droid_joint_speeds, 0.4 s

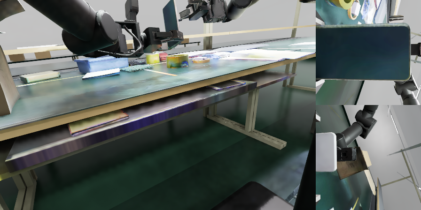R joints -61 -59 100 -111 -76 -18 36, 329 -9 233, -1 100 0, 94 1 -34, 102. L joints -34 60 -83 -102 58 -19 -40, 277 45 119, -2 -99 -11, -94 -2 33, 78. Camera -246 418 126, 82 -44 -35, -50 -86 -9

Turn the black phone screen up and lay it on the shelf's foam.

[0.00, -0.35, 0.03, -0.05, -0.03, -0.01, 0.11, 0.05, -0.17, 0.43, -0.04, -0.53, -0.26, 0.49, 0.24, 0.65]
